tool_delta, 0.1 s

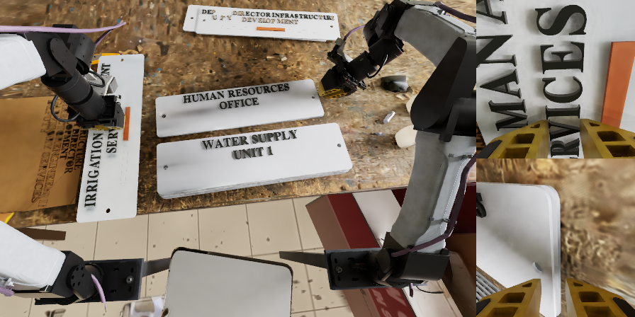R 257 529 410, -58 81 -11, 80 59 12, 17. L -308 509 285, 0 100 2, 100 0 9, 22. Camera 554, 2 93 36, 100 -2 0

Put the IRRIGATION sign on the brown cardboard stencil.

R500500500500500500501 L493498512500496499485
